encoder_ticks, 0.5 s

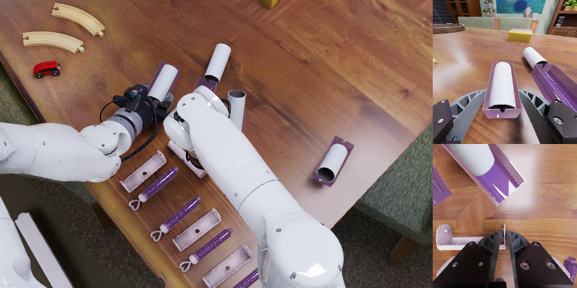R joints -20 -114 -2 -34 160 10 -79, 438 173 31, 8 -3 -100, -36 -93 0, 5. L joints 1 -32 57 -90 -110 -29 21, 565 377 31, 87 4 -50, 5 -100 1, 52. Camera 99 -8 1055, 36 17 -92, 43 -90 0
1824,753,2022,1666,3865,2156,1147,5,2060,1686,2699,1028,796,1715,2290,52

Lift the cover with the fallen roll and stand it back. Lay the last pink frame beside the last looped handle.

1887,893,2026,1364,3849,2109,1136,0,1967,1717,2731,976,846,1808,2324,45
